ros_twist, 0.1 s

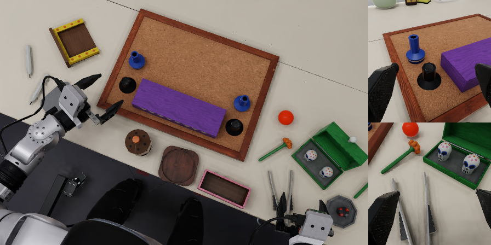R 243 -296 64, 87 15 -48, 17 -99 0, 81. L 313 213 92, 88 -42 -22, -43 -90 2, 80. Camera 147 -46 849, 21 8 -97, 37 -93 0

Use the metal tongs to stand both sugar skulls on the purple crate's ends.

right_twist: {linear: {x: -0.060, y: 0.018, z: -0.020}, angular: {x: 0.02, y: 0.04, z: 0.29}}
right_gripper: {position: 0.082}
left_twist: {linear: {x: 0.000, y: 0.000, z: 0.000}, angular: {x: 0.00, y: 0.00, z: 0.00}}
left_gripper: {position: 0.082}
